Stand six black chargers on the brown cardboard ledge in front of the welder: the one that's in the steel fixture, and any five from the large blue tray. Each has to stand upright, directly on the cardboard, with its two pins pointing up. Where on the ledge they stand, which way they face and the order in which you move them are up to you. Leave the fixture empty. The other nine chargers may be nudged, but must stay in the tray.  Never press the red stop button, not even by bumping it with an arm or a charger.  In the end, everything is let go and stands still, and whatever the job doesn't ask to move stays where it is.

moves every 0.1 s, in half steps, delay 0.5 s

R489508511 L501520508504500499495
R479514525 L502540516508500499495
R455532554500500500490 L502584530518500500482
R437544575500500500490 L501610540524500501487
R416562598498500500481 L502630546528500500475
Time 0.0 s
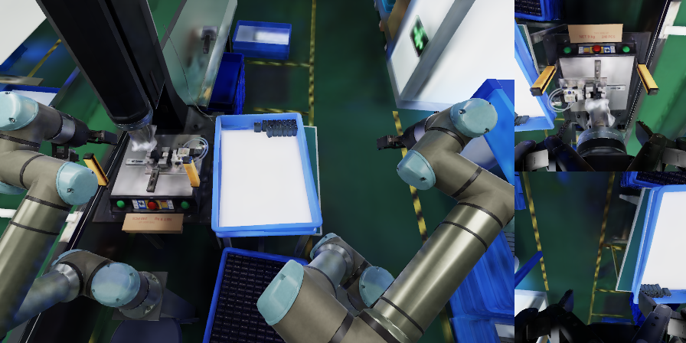C557 R610668382501589546400501499087 L387666384500588547400499501087

R409566605498502500490 L504628548528500500487
R404570612498502500482 L504622544526500499477
R404568612500500502490 L503616542524500499489
R404568613498500502482 L503602538522500499481
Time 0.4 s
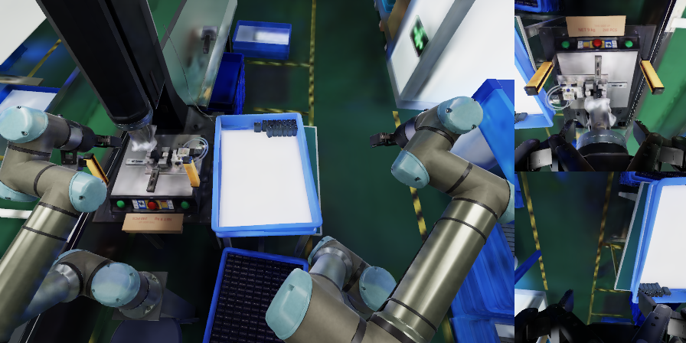C557 R604672390501589546400501499078 L387679388500583555400499501070

R404566613500500500490 L502596534520500501491
R404566613498502500481 L502584532518500502484
R404566612500500500490 L502580532516500500492
R404566613500500500481 L501570536516500500486
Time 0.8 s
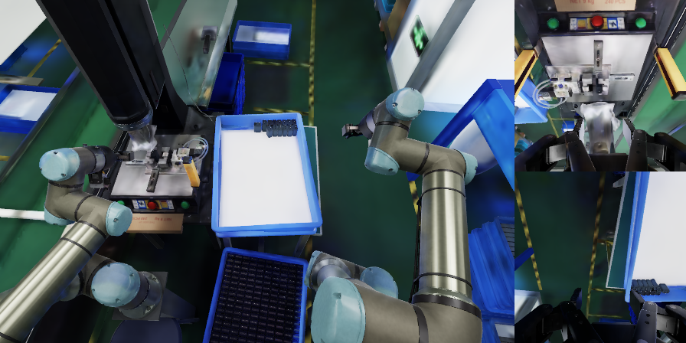C557 R587685410501589545400501500060 L388701397501573569400500501047

R404568613500500500490 L501566536514500500492
R404568613498502500482 L499560540516500500489
R404566613498502500490 L502556542516500500495
R414560600500500500484 L501554552520500499500
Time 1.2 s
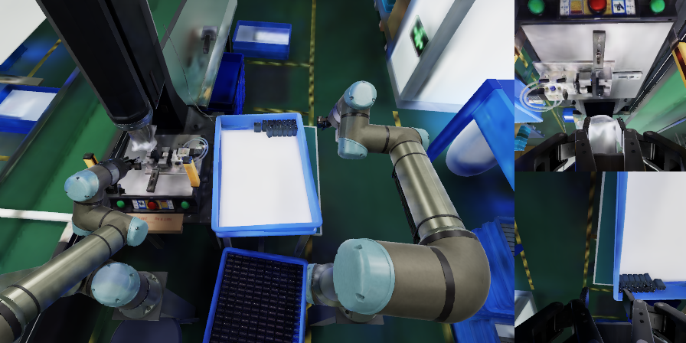C557 R569697430500590545400500501041 L388717403501563577400500501031

R423554591500500500492 L501550556520500499500
R448536561500500500491 L500550575526498501500
R463524543 L503550586528500500500
R488510516 L503544580526500501500
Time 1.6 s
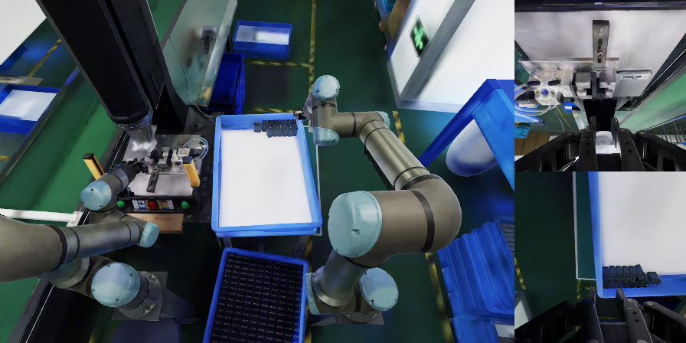C557 R552709451501590544400500501023 L388728410501555584400500501020

R493504507 L501534566520500499500
L500518534510500501500
L500508516
hold
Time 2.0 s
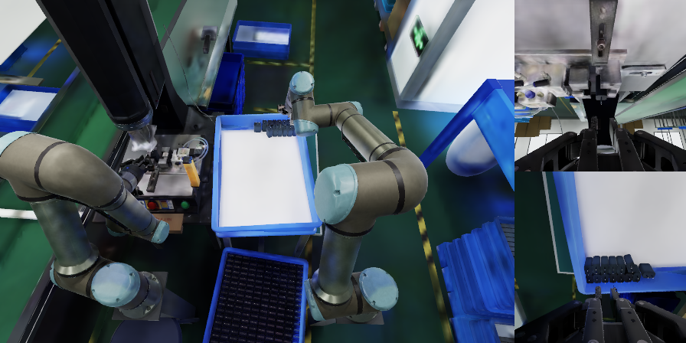C557 R541717463501590544400500501013 L389737423501541591400500501019

hold
hold
R493502505498490498500 L500504512
R485506510497480496500 L501510526
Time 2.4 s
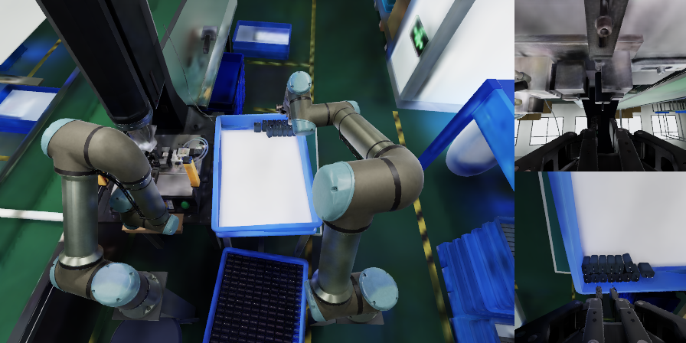C557 R541718464501590544400500501013 L389741431501533595400500501019

R468518520493458493500 L502516532
R461526525491444491500 L502520528
R452530533487432490500 L500522518
R452530533487430490500 L499524510
R452532535486428488500 L500516502
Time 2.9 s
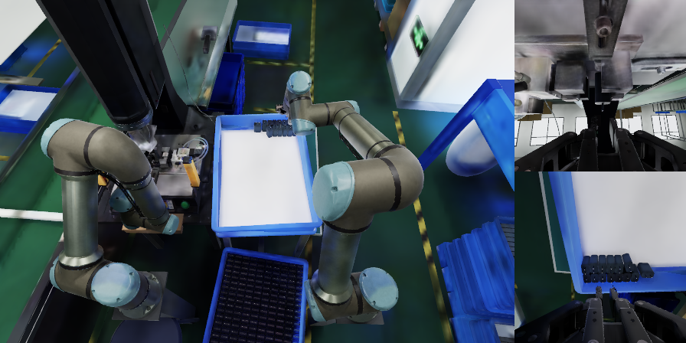C557 R539718465499590543400501495013 L389741433501533595400500501019

R452532533488428487500 L500508500
R450532533488428487500 L500502502500500500480
R450532531489430489500 L500502502500500500480
R450532531487430490500 L500502502500500500480
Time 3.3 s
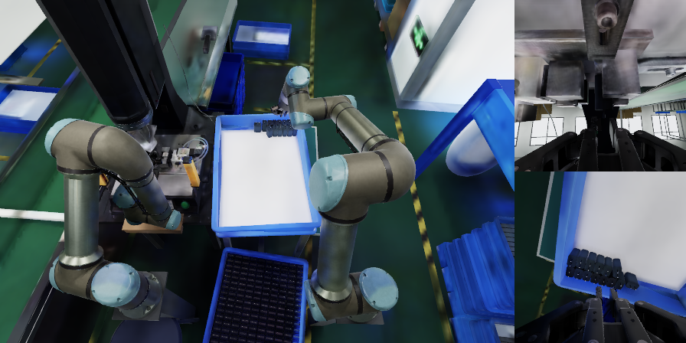C557 R531722470490593535409505458013 L389745437501533594400500501019

R451532529486430488500
R453534528486428488500
R457538526488428487500 L500500500
R457548528491442491500 L500488500
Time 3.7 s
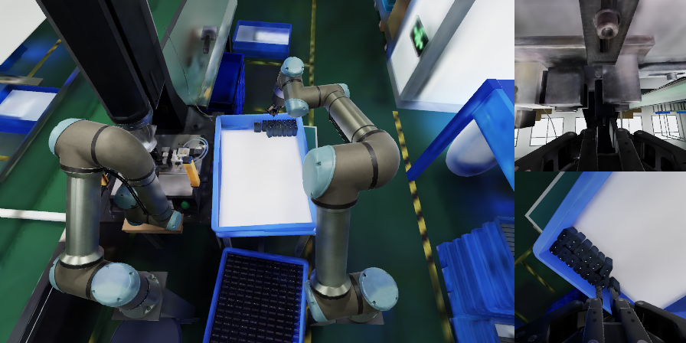C557 R522728476484596521438507422013 L389746437501533595400500501004

R455558528493454493500 L500474500
R463562525496478497500 L500460500
R468562520498490498500 L500458500
R483540510 L500460500
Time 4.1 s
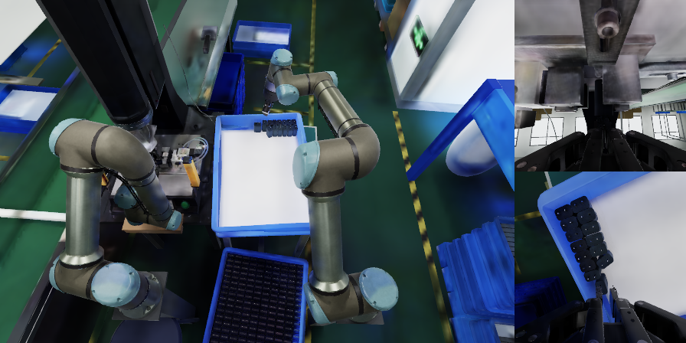C557 R514733481485599506478503402013 L389746437501533595400500501004

R493518505 L500462500
L500476500
L500488498
hold
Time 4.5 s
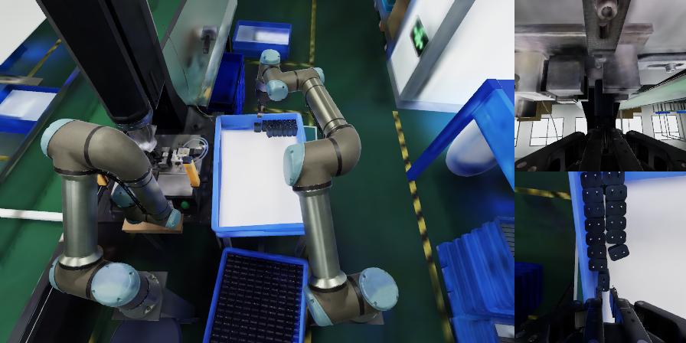C557 R507743485488599500498500400013 L389741437501533594400500501004

hold
hold
hold
R502514498496500501500 L499498478
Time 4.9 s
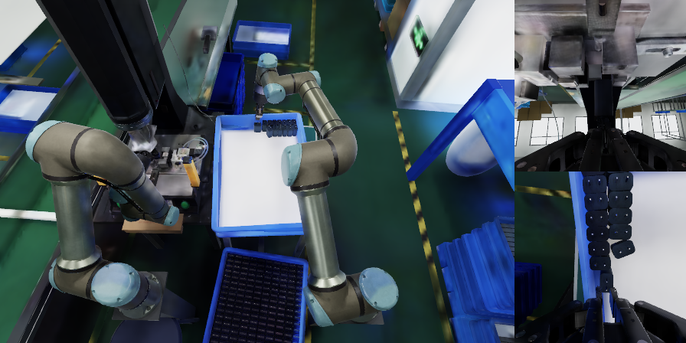C557 R506746486488599500498500400013 L389736437501533594400500501004

R501528494492500503500 L498498454
R501536494494500503500 L497498414
R500532498 L496498392
R500530500 L492506392498510500496
R500524500 L487514413494522501496
R500520498 L483518434492534503496
R500510498 L482518442490536503496
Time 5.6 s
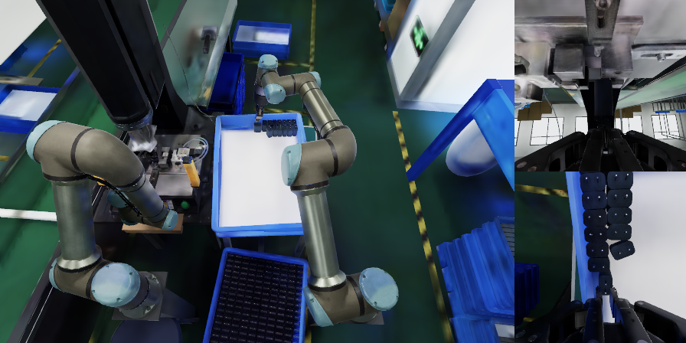C557 R506749485487599497498497400013 L389736430501533594400500501004

R500504500498500500487 L481518448492538503496
R500504500500500500487 L479518448492540503496
R498502500500500500487 L477520445490542503496
L476522441490546503496
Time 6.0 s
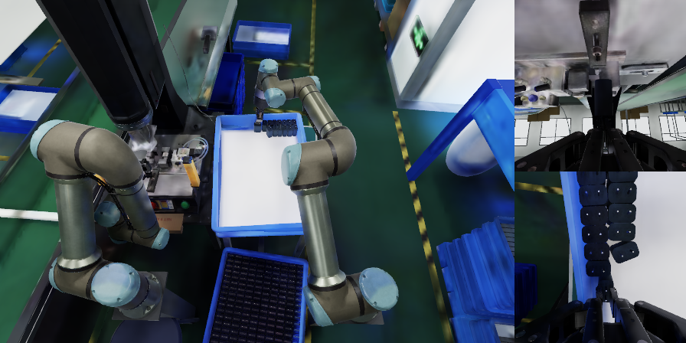C557 R506753485486599498498497400013 L387737412511535593401499512004

R500486500 L480524442490544503496
R500470500 L483524446492542503496
R500444502 L483532436498536500496
R500428502 L480542424505532495496
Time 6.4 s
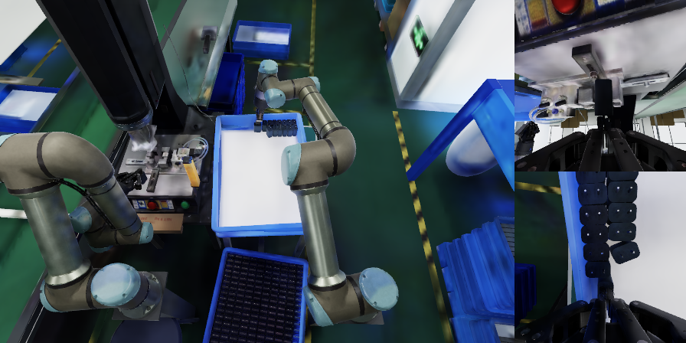C557 R506754485486599498498498400004 L383741402533541585407499537004

R501420504 L483554416509526491496
R501426504 L489558419511524489496
R501452504 L493556430511520489496
R500476502 L496552440511518491496
